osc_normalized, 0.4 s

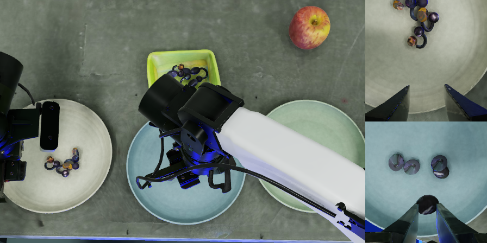R 228 -22 76, -1 0 -100, 43 -90 -1, 15. L 240 263 76, -1 0 -100, -100 -6 1, 30. Camera 26 6 866, 34 0 -94, 3 -100 1

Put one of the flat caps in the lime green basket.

[0.011, 0.001, 0.003, 0.000, 0.000, 0.000, 0.80, 0.000, 0.000, 0.000, 0.000, 0.000, 0.000, 0.33]
